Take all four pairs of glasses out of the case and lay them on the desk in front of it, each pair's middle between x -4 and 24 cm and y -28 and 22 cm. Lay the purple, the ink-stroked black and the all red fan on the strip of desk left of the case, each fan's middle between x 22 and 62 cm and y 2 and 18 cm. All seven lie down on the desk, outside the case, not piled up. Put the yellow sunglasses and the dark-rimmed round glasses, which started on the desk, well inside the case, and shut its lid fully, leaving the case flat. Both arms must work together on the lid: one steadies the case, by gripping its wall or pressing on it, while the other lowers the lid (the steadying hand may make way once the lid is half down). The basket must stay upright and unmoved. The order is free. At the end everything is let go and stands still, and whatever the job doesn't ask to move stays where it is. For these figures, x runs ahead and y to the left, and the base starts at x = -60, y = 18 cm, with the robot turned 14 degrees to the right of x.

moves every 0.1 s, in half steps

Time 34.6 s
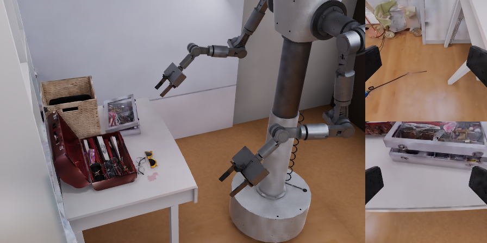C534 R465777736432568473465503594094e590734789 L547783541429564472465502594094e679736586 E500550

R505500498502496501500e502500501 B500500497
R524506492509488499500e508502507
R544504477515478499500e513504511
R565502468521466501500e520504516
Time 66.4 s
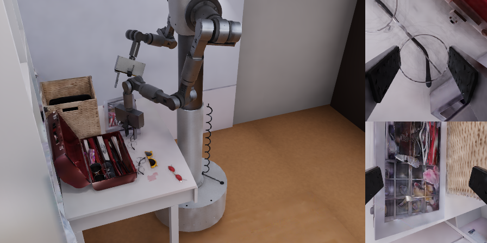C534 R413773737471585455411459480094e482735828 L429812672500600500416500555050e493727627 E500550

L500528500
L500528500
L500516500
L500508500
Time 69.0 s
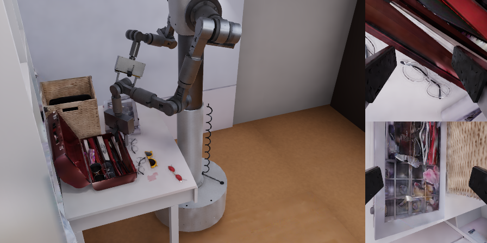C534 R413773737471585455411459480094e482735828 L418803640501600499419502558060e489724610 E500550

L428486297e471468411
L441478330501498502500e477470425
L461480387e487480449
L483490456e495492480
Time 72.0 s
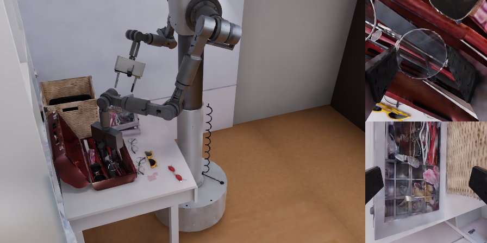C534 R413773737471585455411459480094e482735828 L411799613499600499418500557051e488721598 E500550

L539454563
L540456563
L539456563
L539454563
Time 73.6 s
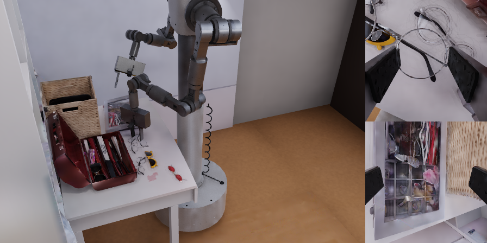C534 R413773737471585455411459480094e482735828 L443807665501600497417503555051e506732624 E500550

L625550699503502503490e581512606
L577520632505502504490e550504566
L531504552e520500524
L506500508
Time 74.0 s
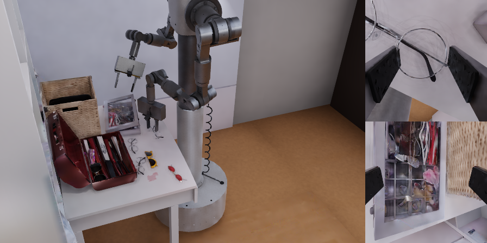C534 R413773737471585455411459480094e482735828 L458811689500600500418500557051e517734638 E500550

hold
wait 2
L498512499
L499524502
L500528500
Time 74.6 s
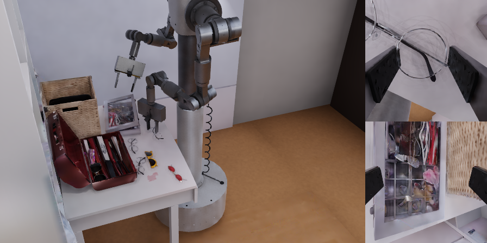C534 R413773737471585455411459480094e482735828 L458814689500600500418500557051e517734638 E500550

L500528500e514500516
L500518500e515500519
L501508504
L501506502
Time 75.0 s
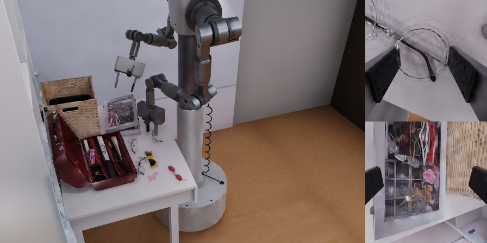C534 R413773737471585455411459480094e482735828 L457818688499600500417500556051e518734640 E500550

L500504500500500500514
L500500500500500500509
hold
hold
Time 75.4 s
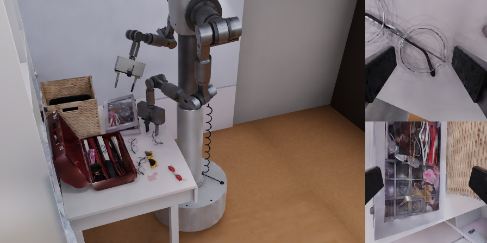C534 R413773737471585455411459480094e482735828 L457818688499600500417500556060e518734640 E500550

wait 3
L500478500
L500456500
L486444490500492500482
L473438478500484500482
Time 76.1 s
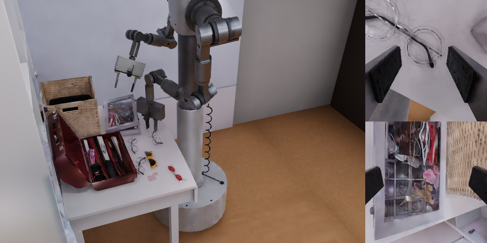C534 R413773737471585455411459480094e482735828 L456809687500600500415500553046e518733640 E500550

L457442467500474500494e483494508
L447452458500468500500
L442452455499466502500
L444454455499466502500
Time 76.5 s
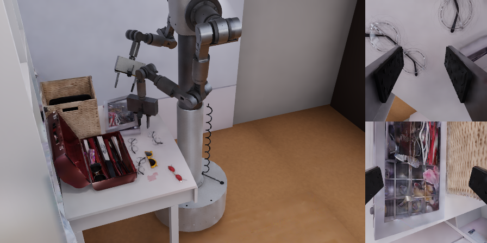C534 R413773737471585455411459480094e482735828 L445798678500600499405500532044e513732641 E500550

L467474476500480500500e466494480
L489492495e479500478
hold
hold
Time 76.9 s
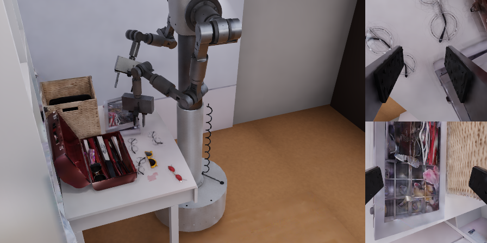C534 R413773737471585455411459480094e482735828 L441795676499600500403499525044e508731639 E500550

hold
hold
hold
L493504496e493498496
L468514481498496499500e471494486
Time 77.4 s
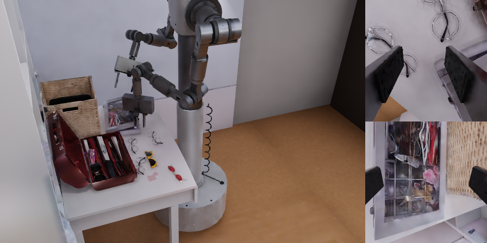C534 R413773737471585455411459480094e482735828 L441796676500600499403500525044e507730638 E500550

L437524459494490498500e442484471
L407528439494484500500e418474460
L387526423494478500500e403462452
L376518407496470501500e392448449
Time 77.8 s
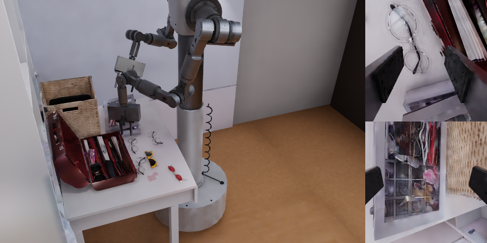C534 R413773737472585455411459480094e482735828 L421802662501600495401502511044e490724631 E500550

L371504397498466501500e390436446
L373492392500462500500e390424446
L376476393503458503500e398418450
L392466403505460505500e417422456
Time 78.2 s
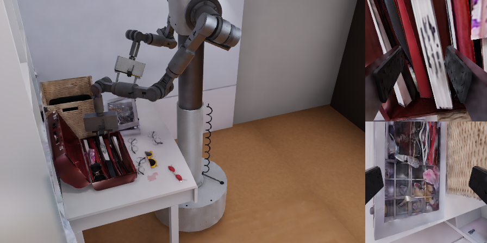C534 R413773737472585455411459480094e482735828 L395801639502600497402501482044e469709620 E500550

L411464419505464504500e429426464
L433466442503474503500e449440475
L460476466503484503500e471464486
L483488487501494502500e491488493
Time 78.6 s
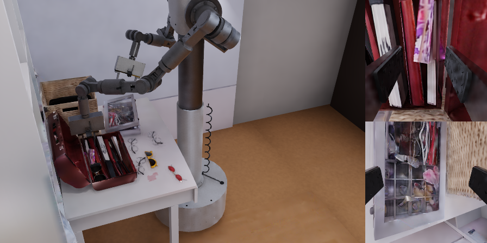C534 R413773737472585455411459480094e482735828 L382794628499600499406499466044e459698615 E500550

L497498497
hold
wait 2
L502510507498496508500
L502518515495492517500
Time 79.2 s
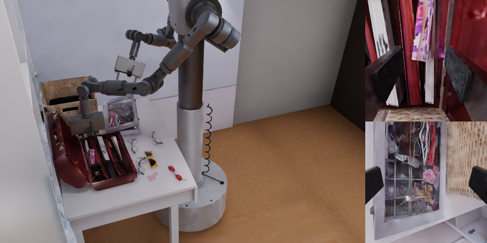C534 R413773737471585455411459480094e482735828 L382795630495600498407494463044e462702614 E500550

L503514511496496513500
L507518510495496511500
L507522512493492517500e539538486
L506516510494496513500e528526483
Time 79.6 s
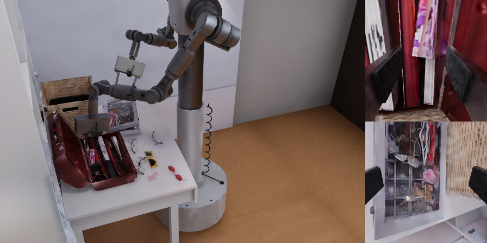C534 R413773737471585455411459480094e482735828 L383799633484599494410483459044e469710613 E500550

L502520501
L496526499
L494526500
L494526498
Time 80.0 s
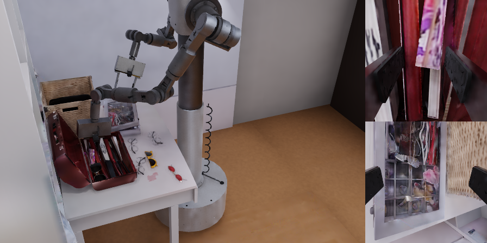C534 R413773737471585455411459480094e482735828 L384805632484598493410482459044e470711613 E500550

L496516499
L498506501
L498506499e492492492
L498504499500500500474e493494490
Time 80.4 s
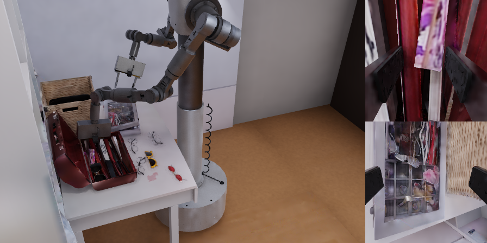C534 R413773737471585455411459480094e482735828 L383807632483598493410482460036e469710614 E500550

L500500500500500500474
L500500500500500500490
L500500500500500500491
L500500500500500500491
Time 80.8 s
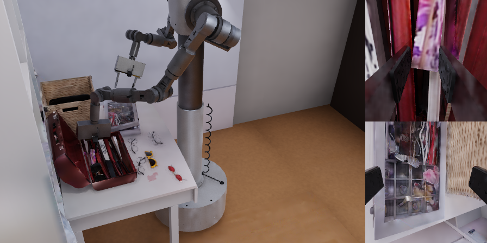C534 R413773737471585455411459480094e482735828 L383807632483598493410482459027e469709613 E500550

L494492513506500502490
L489484526510500503490
L485478537511502505490
L483472545515502506490
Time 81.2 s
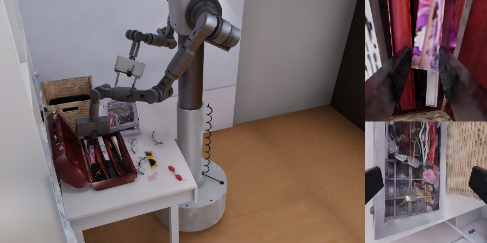C534 R413773737471585455411459480094e482735828 L381804636482598498411482459027e469710613 E500550

L483470547517502507490
L483470547515502506490
L480470548515502506490e494494492
L482470549515502506490e493492490
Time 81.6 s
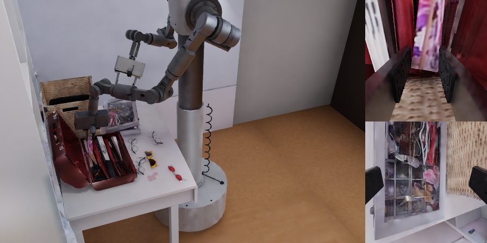C534 R413773737471585455411459480094e482735828 L377797649477596512411484458027e469710612 E500550

L488466544513504504490
L487460540513504504490
L505446520495508496490
L523434498477512487490
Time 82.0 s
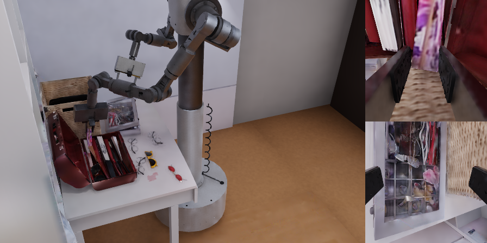C534 R413773737472585455411459480094e482735828 L377787654479597514409485462027e467708611 E500550

L533432486477518492490
L539438478482522499490
L553446467487528503490
L564454458491534504490
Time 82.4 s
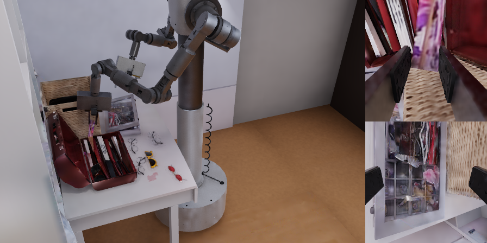C534 R413773738471585455411459480094e482735828 L386772649480598505403481483027e467707605 E500550

L565456452490534506490
L564456456492534506490
L563452459492536506490
L564456456490534506490e540518455
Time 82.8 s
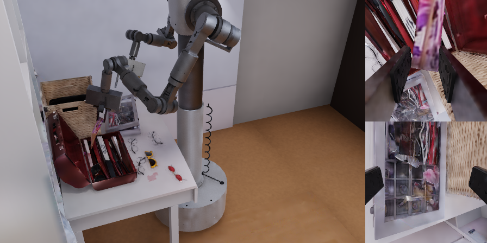C534 R413773737471585455411459480094e482735828 L400762640477597504403477511027e474710590 E500550

L537476473495518503490e529518485
L510500493
hold
hold
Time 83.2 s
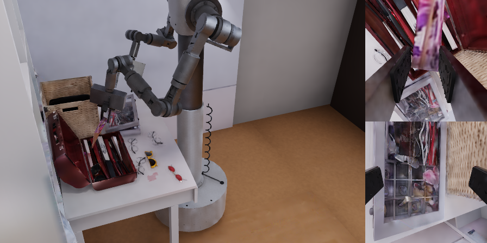C534 R413773737472585455411459480094e481735828 L404761638477597504404477515027e479713588 E500550

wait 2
L507514490500502500490e511506491
L525550461498506501490e547522466
L554594426495512505490e595538435
L590628394492518506490e642542409
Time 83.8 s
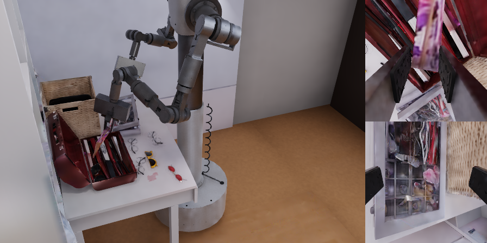C534 R413773738471585455411459480094e482735829 L410774628474597504406474523027e492716579 E500550

L620636380490526508490e671528394
L650628378486536506490e689504388
L676610383482544505490e691476389
L676578405484550506490e672448396
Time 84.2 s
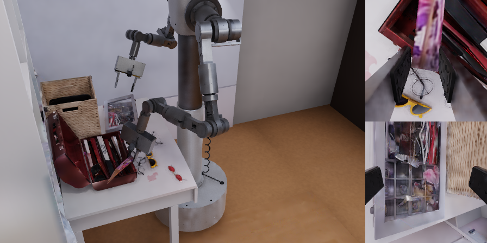C534 R413773738471585455411459480094e482735828 L442799603469595502419473552027e529716557 E500550

L671552431489554503490e648428406
L653530457492548500490e612426427
L615512474494540500490e574434444
L570506488498524499490e540458468
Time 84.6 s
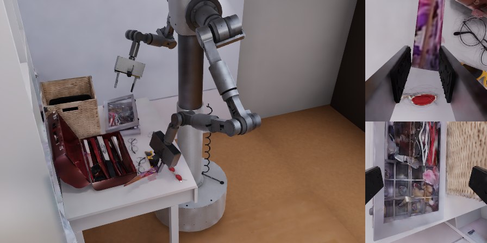C534 R413773737472585455411459480094e481735828 L471805595470595507440476576027e552703542 E500550

L528502496501508498490e514484487
L506500500
hold
hold
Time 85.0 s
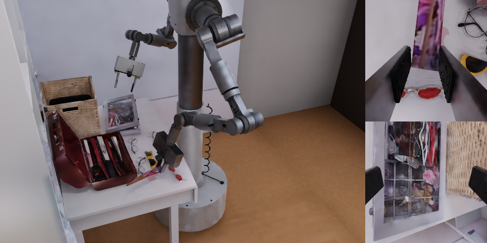C534 R413773737472585455411459480094e481735828 L473805595470595508442476578027e553701541 E500550

hold
L500512500500510500490
L500524500500520500490
L500526500500520500490
L498526499500518500490e497504503
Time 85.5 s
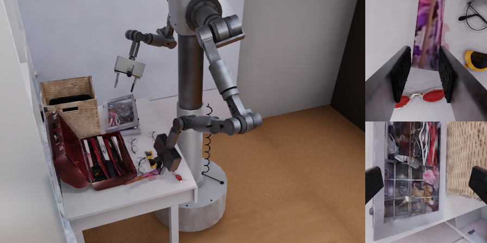C534 R413773737472585455411459480094e481735828 L473809595471595512453476585027e551700540 E500550

L501528498500520500490e498508506
L499526502500518500490
L500524500500518500490
L499526502500520500490
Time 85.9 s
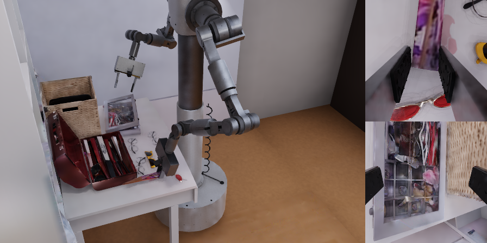C534 R413773737472585455411459480094e481735828 L473815595473595516466476591027e549701540 E500550

L499526502500520500490e494510507
L500516500500510500490e509514513
L501510502
L502506501500500500514
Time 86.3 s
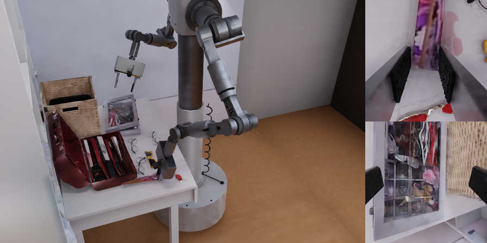C534 R413773737472585455411459480094e481735828 L472817595474595517472476593027e548702541 E500550

L500502500500500500511
hold
hold
hold
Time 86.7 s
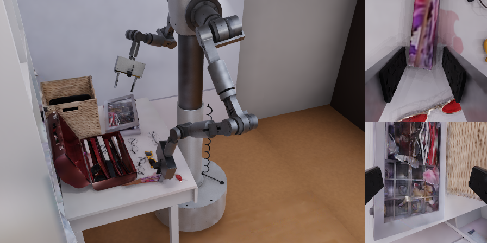C534 R413773737472585455411459480094e481735828 L472818595474595517472476593038e548702541 E500550

hold
L500478500
L500456500
L485442500498496493526e491494495
L468438501493492488526e469512506
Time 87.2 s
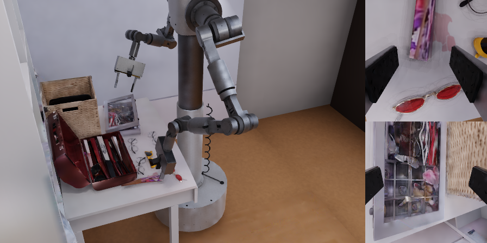C534 R413773737472585455411459480094e481735828 L471809595478596515469479593060e546701540 E500550

L449444504489486480508
L432450506486484475500
L421450509486484477500
L420450510486482477500e381548568
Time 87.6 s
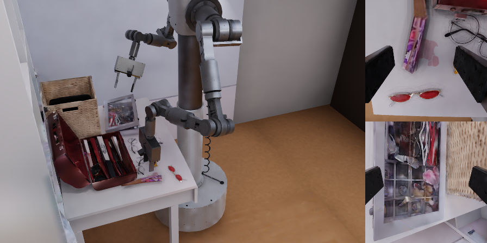C534 R413773737472585455411459480094e481735828 L458798595494600503456495590064e526707546 E500550

L455470506492490485500e438534549
L486490506
hold
hold
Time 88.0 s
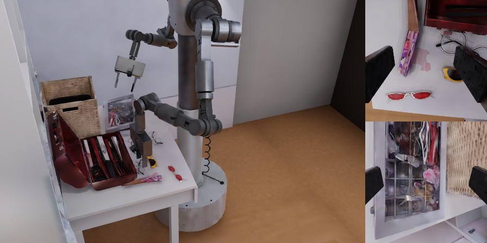C534 R413773738471585455411459480094e482735829 L452795597497600501454498589064e517711552 E500550

hold
L494502500e497502503
L475510499e485506510
L451516497498498501500e465508521
L426520496e446508531
